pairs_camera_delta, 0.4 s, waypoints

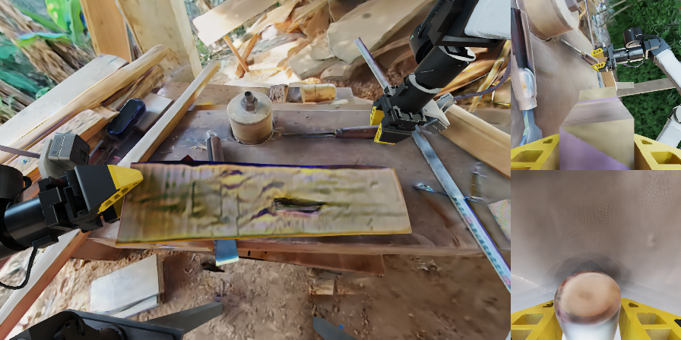R 285 -88 476, -11 50 86, -8 85 -51, 33. L -174 19 302, 85 -38 36, 22 -35 -91, 40. Camera 404, -6 -49 -87

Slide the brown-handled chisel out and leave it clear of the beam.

R: position x=+6 y=-1 z=-2 rotation rx=+0.3 ry=+1.2 rz=-0.1 grip=-33 | L: position x=+0 y=-3 z=-3 rotation rx=+0.5 ry=+0.7 rz=-0.3 grip=-39
